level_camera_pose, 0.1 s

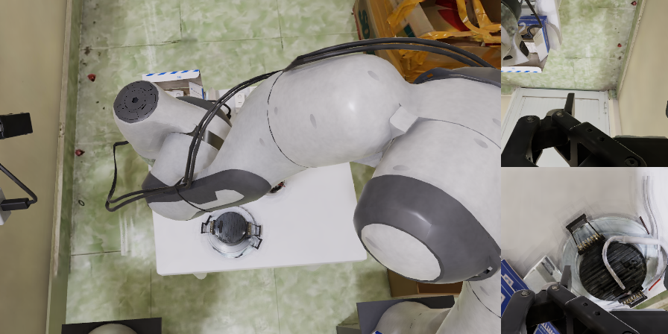R -153 916 282, 3 100 -1, -43 0 -90, 88. L -357 569 247, -3 88 48, -100 1 -9, 88. Camera 952, 0 95 31, 100 0 0
R462729321503600499457500410088 L411642312497588548400501491088

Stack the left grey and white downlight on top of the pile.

R460734321501600499457500410088
